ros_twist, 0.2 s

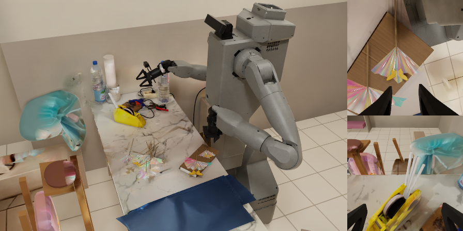R 450 -411 275, 93 -2 -37, -1 -100 0, 89. L 191 134 123, -4 -13 -99, -95 32 0, 32. Camera 896 1432 1300, -29 -77 -56, -94 35 0

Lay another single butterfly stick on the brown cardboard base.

right_twist: {linear: {x: 0.000, y: 0.000, z: 0.000}, angular: {x: 0.00, y: 0.00, z: 0.00}}
right_gripper: {position: 0.089}
left_twist: {linear: {x: -0.006, y: -0.006, z: -0.006}, angular: {x: 0.00, y: -0.01, z: 0.00}}
left_gripper: {position: 0.033}
